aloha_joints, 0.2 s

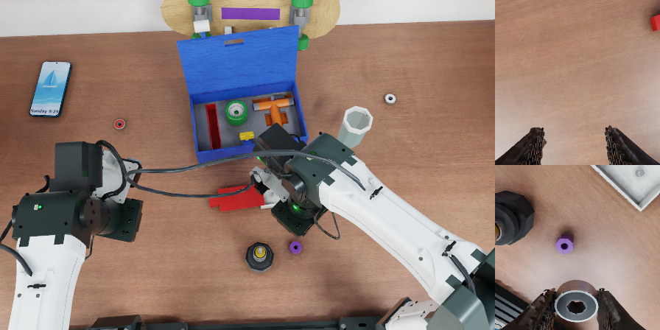R joints 39 92 76 -76 -1 -5, 210 -75 141, -4 -1 -100, 69 -72 -2, 25. L joints 2 66 59 -70 4 15, 218 243 171, 24 -6 -97, -24 -97 0, 42. Camera 23 20 891, 37 0 -93, -3 -100 -1
[0.028, 1.144, 1.025, -1.218, 0.070, 0.257, 0.46, 0.681, 1.603, 1.319, -1.324, -0.017, -0.086, 0.28]

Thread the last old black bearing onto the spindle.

[0.028, 1.144, 1.025, -1.218, 0.070, 0.257, 0.46, 0.779, 1.593, 1.396, -1.363, -0.006, -0.052, 0.00]
